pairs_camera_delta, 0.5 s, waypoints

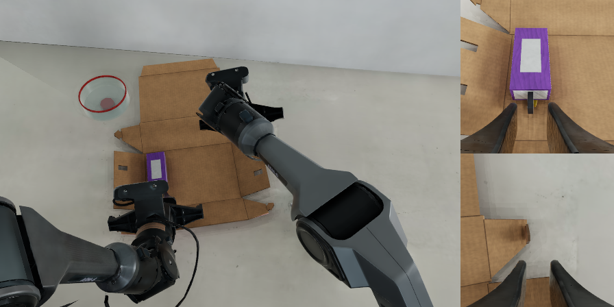R 38 -65 793, 24 3 97, 97 -12 -23, 16. L -139 87 728, -13 -35 93, 99 -12 9, 22. Camera 713, 0 -51 -86

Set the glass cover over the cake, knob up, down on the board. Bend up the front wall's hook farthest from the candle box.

R: position x=+27 y=+58 z=-52 rotation rx=-12.4 ry=-14.4 rz=+8.6 grip=+16 | L: position x=-16 y=-47 z=-19 rotation rx=-4.5 ry=+12.9 rz=-5.6 grip=+1
